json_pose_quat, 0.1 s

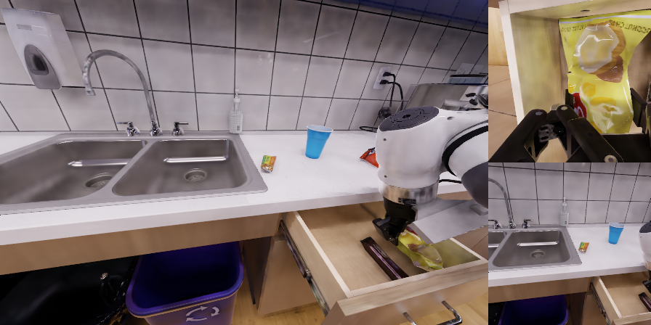R 411 -88 102, -10 -46 -88, 8 88 -47, 55. Camera 250 407 441, 86 -23 -46, -24 -97 5
{"arm": {"position": [0.411, -0.088, 0.102], "rotation": [0.040, -0.052, -0.968, 0.240], "gripper": 0.055}}

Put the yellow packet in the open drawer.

{"arm": {"position": [0.415, -0.083, 0.088], "rotation": [0.029, -0.042, -0.969, 0.242], "gripper": 0.057}}
